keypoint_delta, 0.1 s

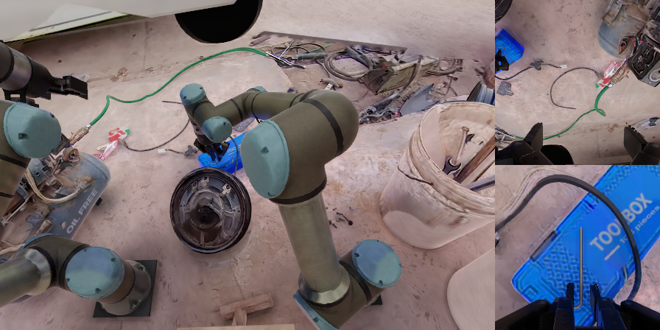R -138 931 626, 13 99 -6, 95 -14 -27, 20. L -456 523 543, -1 86 50, -100 0 -1, 88. Camera 1085, -2 84 54, 100 2 0

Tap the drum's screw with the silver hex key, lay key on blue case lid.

R496463504504500499496502501
